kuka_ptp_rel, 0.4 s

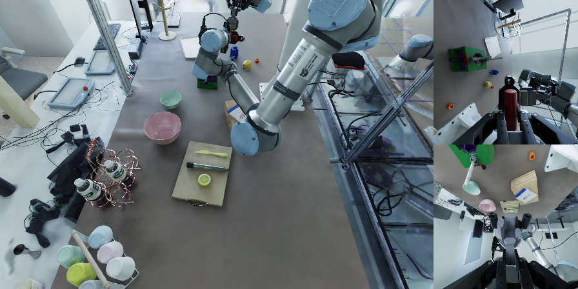R joints 34 -73 134 -38 106 198, 330 -70 491, 25 90 -35, -96 27 -1, 21. L joints -47 -127 -100 -170 -145 -108, 355 32 419, -25 -87 -41, -11 -40 91, 27. Camera 397 1114 1000, 1 -59 -81, -100 -2 1

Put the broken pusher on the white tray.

R: PTP_REL {A1 7.60, A2 -0.31, A3 3.65, A4 -16.36, A5 1.65, A6 -15.86}
R: GRIP(0.0)
L: GRIP(0.0)
